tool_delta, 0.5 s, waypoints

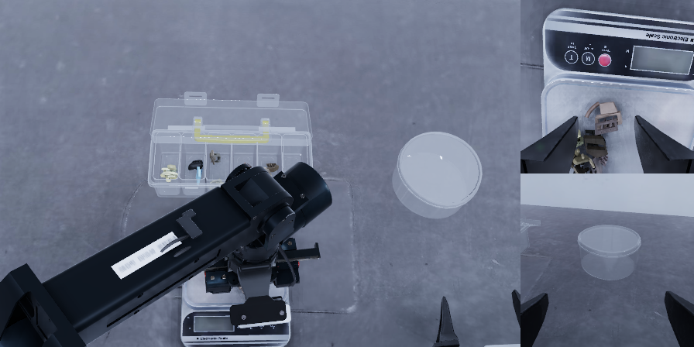R 308 781 225, -7 22 97, 100 -4 8, 88. L 18 825 268, -2 100 -1, -99 -2 -12, 41. Camera 892, 4 89 46, 100 -4 0

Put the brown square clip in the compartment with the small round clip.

L499498511501499500500
